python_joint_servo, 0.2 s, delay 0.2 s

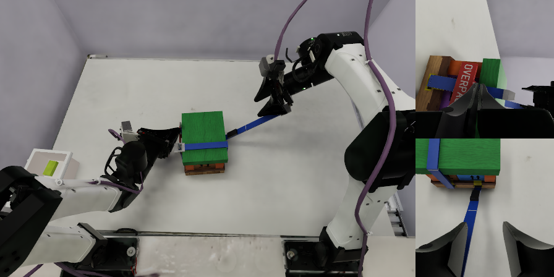R joints 7 120 111 -81 -56 -91, 386 -139 181, -10 83 -56, 99 13 1, 47. L joints -32 88 17 55 -14 -83, 337 115 110, 93 -27 -25, 19 -24 95, 0. Camera 9 3 706, 45 1 -89, 2 -100 -1
right.servo_j([0.115, 2.093, 1.938, -1.406, -0.970, -1.582])
right.gripper.move(0.047)
left.servo_j([-0.561, 1.539, 0.302, 0.966, -0.251, -1.451])
left.gripper.move(0.000)

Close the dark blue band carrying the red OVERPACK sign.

right.servo_j([0.098, 2.101, 1.923, -1.475, -1.063, -1.674])
right.gripper.move(0.048)
left.servo_j([-0.563, 1.537, 0.303, 0.952, -0.259, -1.449])
